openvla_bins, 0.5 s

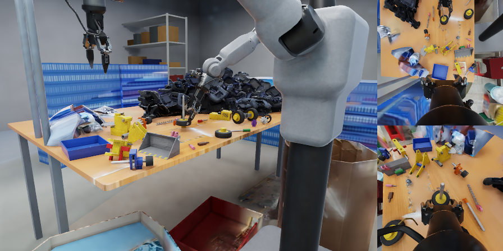R -19 -21 1184, -45 89 -1, -43 -21 88, 76. L -298 -186 804, -8 91 41, 72 34 -61, 88. Camera 295, 0 -97 -23

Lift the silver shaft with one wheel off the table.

128 128 129 128 128 128 101 128 128 128 128 128 128 255
